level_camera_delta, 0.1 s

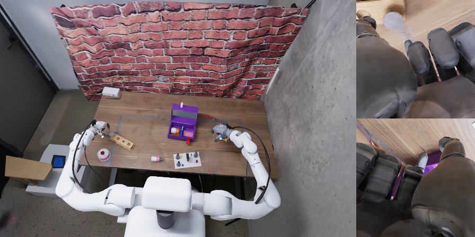R 280 1263 693, 0 100 1, 14 1 -99, 26, tips -60 -146 233, -56 -179 233, -28 -144 134, -8 -148 132, 10 -153 129. L -499 1327 759, 1 100 0, -22 0 97, 55, tips -73 134 220, -73 200 220, -32 146 135, -10 144 129, 6 152 117. Camera 1440, 2 83 56, 100 -2 0

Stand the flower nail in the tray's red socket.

R500500500500500500503t500499500i500501500 L506501510500500500502t500501500i500499500m500500500r500500500
